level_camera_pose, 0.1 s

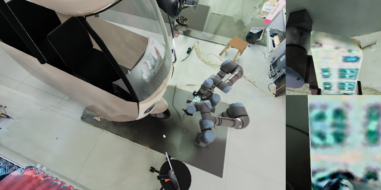R 600 1419 767, -4 100 -5, 80 0 -60, 68. L 529 1341 673, 41 73 54, -80 0 60, 87. Camera 1934, 0 87 50, 100 0 0
R650855442496600495580500440068 L632835418541573554420500560087

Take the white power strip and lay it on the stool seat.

R650855442496600495580500440028 L638845426541573554420500560088
